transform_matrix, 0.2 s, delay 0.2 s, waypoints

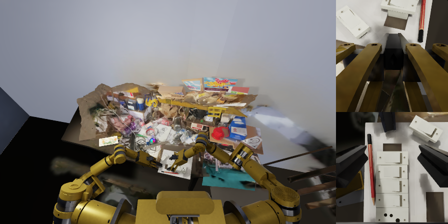R 371 26 60, 10 46 -88, 98 -21 0, 71. L 377 96 21, 2 -67 -74, -100 -3 0, 0. Camera -103 50 1198, 66 -1 -75, 0 -100 1
right matrix: 0.185 0.977 0.102 0.371 0.864 -0.211 0.456 0.026 0.467 0.003 -0.884 0.060; gripper: 0.071
left matrix: 0.022 -0.999 0.024 0.377 -0.740 -0.032 -0.672 0.096 0.673 -0.003 -0.740 0.021; gripper: 0.000

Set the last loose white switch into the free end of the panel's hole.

right matrix: 0.453 0.868 0.206 0.407 0.780 -0.497 0.380 0.045 0.432 -0.011 -0.902 0.054
left matrix: 0.024 -0.999 0.026 0.377 -0.745 -0.035 -0.666 0.095 0.666 -0.003 -0.746 0.022
